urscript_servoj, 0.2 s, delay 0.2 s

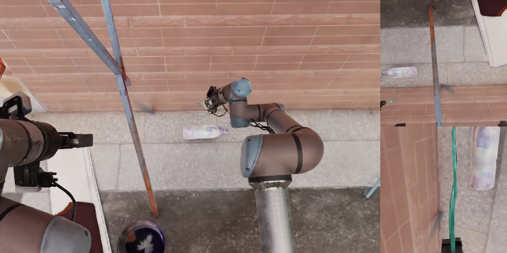R joints 94 -16 57 -155 -66 274, 871 2 459, 34 44 -83, -93 -1 -38, 5. L joints 73 -126 112 -103 -83 -15, 376 361 1038, 48 -1 -88, 1 100 -1, 88. Camera 82 73 1631, 49 0 -87, 1 -100 0
servoj([1.6442, -0.2770, 1.0003, -2.7086, -1.1487, 4.7834]) # right
rq_move(241) # right
servoj([1.2657, -2.1965, 1.9578, -1.8048, -1.4409, -0.2549]) # left
rq_move(0) # left

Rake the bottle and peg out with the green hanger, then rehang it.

servoj([1.6454, -0.0764, 0.6671, -2.5077, -1.1551, 4.7739]) # right
rq_move(255) # right
